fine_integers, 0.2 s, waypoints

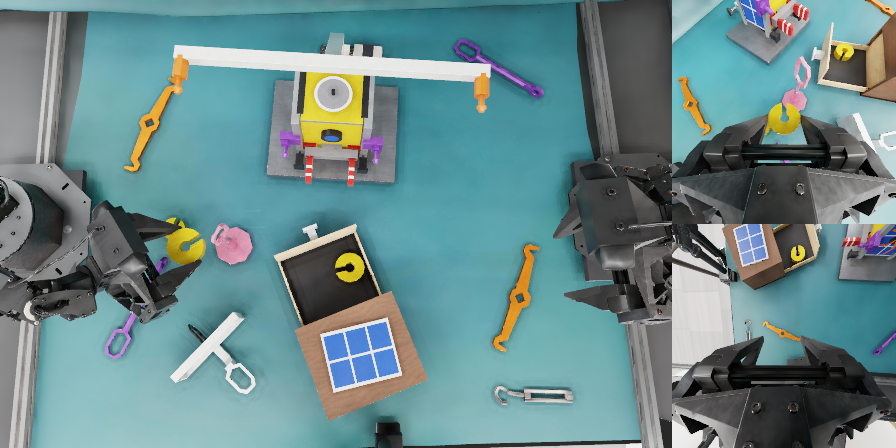R -86 -265 214, -13 41 -90, 99 1 -14, 63. L -38 212 65, 39 -62 -68, -84 -54 0, 52. Camera -150 0 778, 20 -1 -98, -2 -100 0
-8585,-26539,21410,-19544,-19093,-2690,6280,-3767,21247,6505,22569,-12410,9851,5173

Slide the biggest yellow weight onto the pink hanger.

-8510,-26520,21411,-19542,-19133,-2695,6280,-5430,19381,7318,22097,-12691,9678,4030
